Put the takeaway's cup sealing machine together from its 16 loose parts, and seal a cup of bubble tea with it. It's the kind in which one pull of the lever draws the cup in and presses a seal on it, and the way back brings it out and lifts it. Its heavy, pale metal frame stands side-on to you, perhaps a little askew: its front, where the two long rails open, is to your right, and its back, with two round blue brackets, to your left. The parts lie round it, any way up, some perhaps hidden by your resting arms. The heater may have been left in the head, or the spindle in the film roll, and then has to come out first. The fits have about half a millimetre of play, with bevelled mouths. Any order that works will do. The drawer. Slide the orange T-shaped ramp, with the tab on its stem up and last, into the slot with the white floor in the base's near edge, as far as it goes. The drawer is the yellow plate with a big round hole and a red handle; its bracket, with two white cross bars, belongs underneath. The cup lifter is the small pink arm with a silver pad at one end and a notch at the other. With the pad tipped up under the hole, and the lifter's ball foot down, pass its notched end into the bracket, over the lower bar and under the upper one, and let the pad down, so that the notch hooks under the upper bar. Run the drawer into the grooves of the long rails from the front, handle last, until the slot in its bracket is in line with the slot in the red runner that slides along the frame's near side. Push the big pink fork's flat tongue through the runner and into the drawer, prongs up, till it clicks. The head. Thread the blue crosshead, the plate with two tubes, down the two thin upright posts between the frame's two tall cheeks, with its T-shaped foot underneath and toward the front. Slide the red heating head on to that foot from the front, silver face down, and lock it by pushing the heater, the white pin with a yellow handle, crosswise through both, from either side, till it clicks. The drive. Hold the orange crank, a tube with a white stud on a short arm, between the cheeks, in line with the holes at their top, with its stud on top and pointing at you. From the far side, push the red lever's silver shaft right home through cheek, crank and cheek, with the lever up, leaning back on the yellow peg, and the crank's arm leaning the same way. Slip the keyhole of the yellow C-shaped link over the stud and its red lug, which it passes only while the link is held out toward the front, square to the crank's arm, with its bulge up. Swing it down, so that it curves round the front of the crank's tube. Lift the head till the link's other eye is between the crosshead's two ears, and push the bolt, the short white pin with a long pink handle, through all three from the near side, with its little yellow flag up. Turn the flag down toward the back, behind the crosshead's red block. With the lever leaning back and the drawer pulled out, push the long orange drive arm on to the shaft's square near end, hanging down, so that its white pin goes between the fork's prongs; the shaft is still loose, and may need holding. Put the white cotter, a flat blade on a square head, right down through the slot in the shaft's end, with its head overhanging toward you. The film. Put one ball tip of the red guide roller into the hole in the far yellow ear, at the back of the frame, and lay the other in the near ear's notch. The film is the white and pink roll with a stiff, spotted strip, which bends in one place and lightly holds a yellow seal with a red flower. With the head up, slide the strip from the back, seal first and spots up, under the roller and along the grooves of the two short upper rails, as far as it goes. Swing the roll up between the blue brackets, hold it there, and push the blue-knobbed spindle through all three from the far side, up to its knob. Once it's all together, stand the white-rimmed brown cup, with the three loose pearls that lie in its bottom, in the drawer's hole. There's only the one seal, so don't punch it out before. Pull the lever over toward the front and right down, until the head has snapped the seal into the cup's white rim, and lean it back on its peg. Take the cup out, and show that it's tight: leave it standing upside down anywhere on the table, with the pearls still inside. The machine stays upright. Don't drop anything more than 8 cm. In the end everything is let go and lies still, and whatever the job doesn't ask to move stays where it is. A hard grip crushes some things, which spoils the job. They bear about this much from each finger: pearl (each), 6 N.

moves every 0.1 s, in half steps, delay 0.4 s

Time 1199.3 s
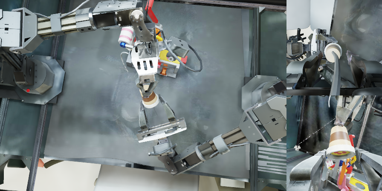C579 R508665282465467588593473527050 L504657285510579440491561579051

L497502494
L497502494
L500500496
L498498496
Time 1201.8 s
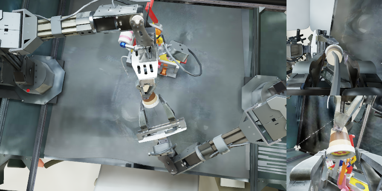C579 R508665282465467588593473527050 L504659283510580440491560579036

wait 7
R500502502500500500514
R500502500500500500509
R500502500500500500507
hold
L502504502
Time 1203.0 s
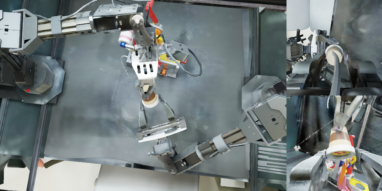C579 R508665282465467588593473527050 L504658284510580440491560579036

L502504502
R503504490 L502504500
R506508479 L502504500
R506506479
R504510476
R503514474
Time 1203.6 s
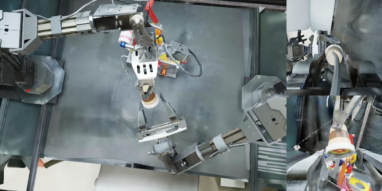C579 R509665282466467588593474526058 L504658283510579440492561579036

R505514473 L498504502
R502512478
R500512478
R500512480
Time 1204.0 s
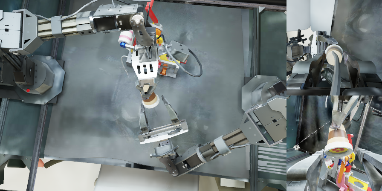C579 R510666280466467588593474526058 L505658283510579440492561579036

R500512480
R502512478
R500512480
R498510484
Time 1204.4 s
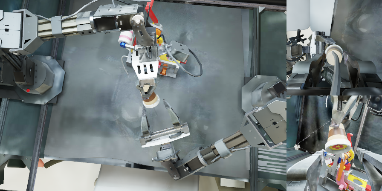C579 R511666278466467588593474526058 L505658283510579440492561579036

R497508490
R497508490
R495508490
R495508490
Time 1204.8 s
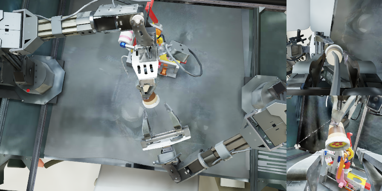C579 R512667276466467588593474526058 L505658283510579440492561579036

R495508490
R495508490
R497508490
R497508490
R495508490
R495508490
R497508490
R497508490
R497508490
R497508490
R495508492
R497506492
R498504496
R498502496
R498502496
R498502496
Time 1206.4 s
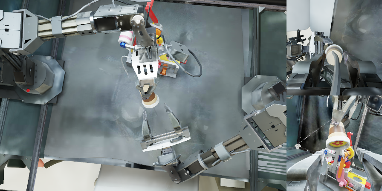C579 R511668275465467588593474527058 L504659283509580440492561579036

R498502496
R498502496
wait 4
R520502478491494491491 L496520496511500507490
R540504456482490484491 L491540493522500514490
R545500451480488484495 L493546487522502514490
R546494457480488484500 L492562483520504514490
R545496469480490482500 L492582485520502516490
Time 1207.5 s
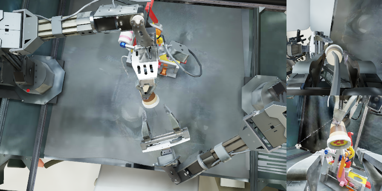C579 R512669274464468588592473527055 L504659284509581442490559580036

R547496469478492480500 L488596485522502518490
R534496478485494487500 L493572489516502515490
R534496482485492487500 L493570487513502513490
R539498484482492484500 L491580487515500513490
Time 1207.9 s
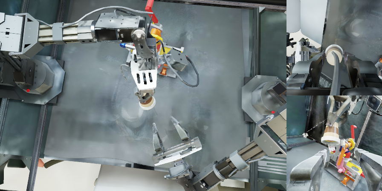C579 R519670265455483588586466538050 L502667282503588452488548587036

R544498477478490482500 L488596483518500514490
R532498483485492489500 L490570485511502511490
R533498487487494487500 L491572487513502513490
R537500490484492483500 L489582489516500515490
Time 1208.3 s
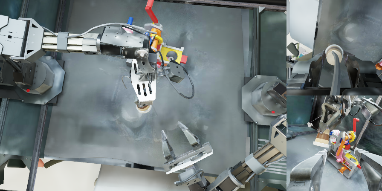C579 R525670260450496586581462545050 L500678280497592461485538591036

R543500488480490482500 L484596485518502516490
R531500491485492487500 L488572485513502511490
R531502493485492487500 L489570487515502511490
R538502496484492483500 L487580489520502514490
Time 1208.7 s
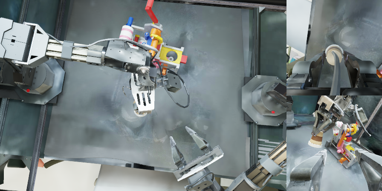C579 R531670256446509583575460553050 L498689278491594468483530594036

R544500494480490482500 L482594486522502518490
R532502497487492487500 L487570489515502513490
R536504500482490484500 L487566491522502516490
R549506503477488476500 L485572493530502523490
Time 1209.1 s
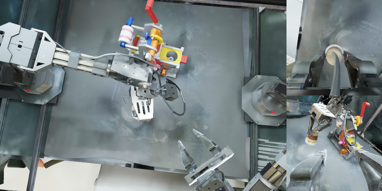C579 R537671253442522579568459561050 L496700276486596477482521596036

R561506504471484471500 L491554493524502518490
R565508508469482469500 L495528492513504509490
R564508518469484471500 L504510500
R563510524469484471500 L504508504
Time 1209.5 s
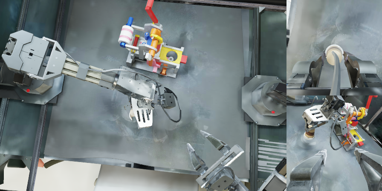C579 R544671252441537571559460570050 L494712274476596489481507598036

R562512532469484469500 L504508504
R560514538469484469500 L504508502
R557514547469484469500 L504510504
R556516555471486469500 L504508504
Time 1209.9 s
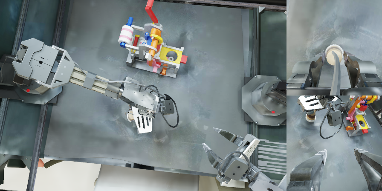C579 R555671254443560555544466583050 L492714273473596494483502599036

R554514561471486469500 L502506500
R553516565471488471500 L502504502
R535514547480494480500 L502504502
R531516545482494480500 L502504502
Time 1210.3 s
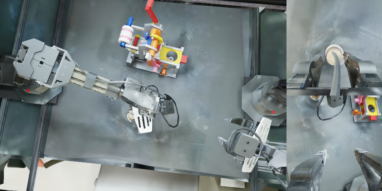C579 R566671261450579535527476593050 L493714273473596494483501599036

R533516547482490478500 L502506502
R531516553482494480500 L502506502
R525516544484496482500 L502506502
R519514532486498483500 L502504502
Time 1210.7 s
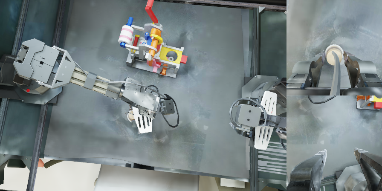C579 R573671270459589519516487598050 L493714273473596494483501599036

R515514529488498485500 L500506502
R512514523491498487500 L502504502
R510516519491500489500
R508516515493500491500
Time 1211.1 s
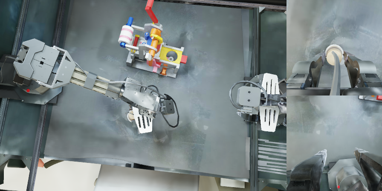C579 R578671279467594508510495599050 L493715273473596494483501599036

R505514514495500490500
R505514512495500490500
R503512512495500490500
R505512510493502493500
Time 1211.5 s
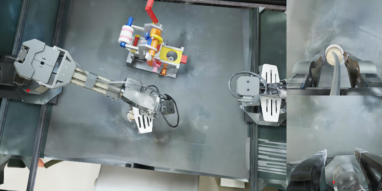C579 R580671283470595503507499600050 L493715273473596494483501599036

R501512506495502494500
R498512502497502494500
R496512498497500494500
R498512498497500494500
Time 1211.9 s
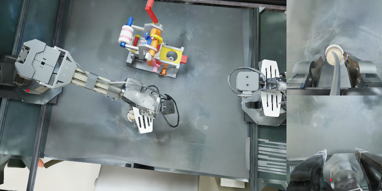C579 R582671285473596501506501600050 L493715273472596495483501599036

R496512498
R496512500
R496512500
R496512498
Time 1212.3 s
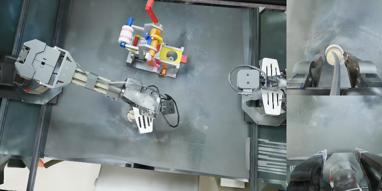C579 R582671286473596500506501600050 L493715273472596495483501599036

R496512498
R496512498
R496512498
R496510498
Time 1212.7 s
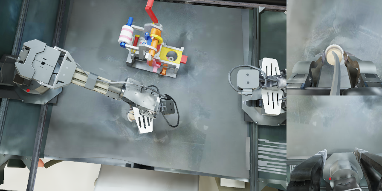C579 R582671286473596500506501600050 L493715273472596495483501599036

R496512498
R496512498
R496512498
R496512498
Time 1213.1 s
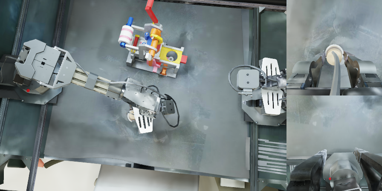C579 R582671286473596500506501600050 L493715273472596495483501599036

R496512498
R496512498
R496512498
R496512498
R496512498
R496512498
R496512498
R496512498
R496512498
R496512498 L498504498
R496510498 L498512500
R496512498 L498516500
R496510498 L496520500
R496512498 L494522501
R496512498 L496520500498500500490
R496510498 L494520503
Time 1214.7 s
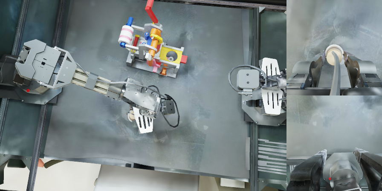C579 R582671286473596500506501600050 L493716273473596495483501599036

R496510498 L494520501
R496512498 L494514501
R496512498 L496510502
R496512498 L494508503
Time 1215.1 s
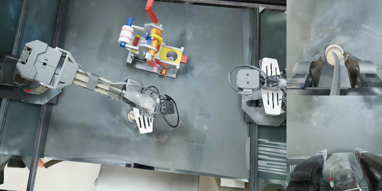C579 R582671286473596500506501600050 L493719273473596494482501598036

R496512498 L494506503
R496512498 L496506502
R496510498 L496504502
R496512498 L496506500
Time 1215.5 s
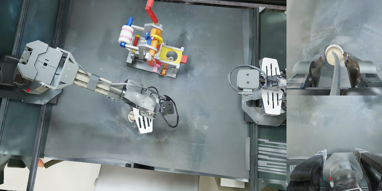C579 R582671286473596500506501600050 L493720273473596494482501598036

R496510498 L496504500
R496510498 L496504500
R496512498 L496504500
R496512498 L496504502
R496510498 L496504502
R496512498 L496504502
R496512498 L494504503
R496512498 L494504503
R496512498 L494504501
R496510498 L496504502
R496510500 L496504500
R496508500 L496504502
R496508498 L496504502
R496508498 L496504502
R496508498 L496504502
R496508498 L496504500
R496508498 L496502500
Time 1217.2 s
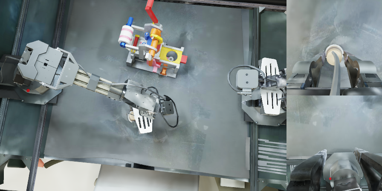C579 R582671286473596500506502600050 L493720273473596494482501598036

R498510498
R498506500
R500504500
R500504500
hold
R500504500
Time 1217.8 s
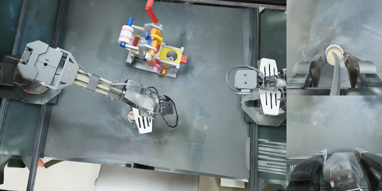C579 R581672286474597500506502600050 L493720273473596494483501598036

R500504500 L502500502500498498519
L500498500500498500519
L500498500500500498516
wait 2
L502496500
L502494502
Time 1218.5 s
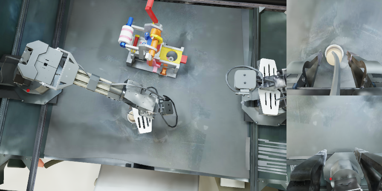C579 R581672286474597500506502600050 L492721273473596494483501598053

L502494500
L502496500
L502494500
L502494500
L502496500
L502494500
L502496500
L502494500
L502496500
L502496500
L502496500
L502494502
L502494500
L502496500
L502496500
L502496500
L502494500
L502496500
L502494500
L502494500
L502494500
L502496500
L502496500
L502496500
L502496500
L506482503
L508470501
L512458501
L516452502
L489438515501502490494
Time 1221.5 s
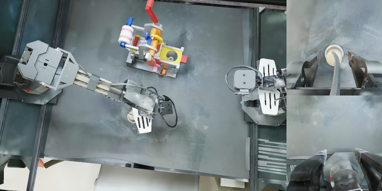C579 R581672286475597500506502600050 L492721273472596494483501598054

L465426528500506482494
L438420538500508478500
L422426542502510476500
L416430545502512476500
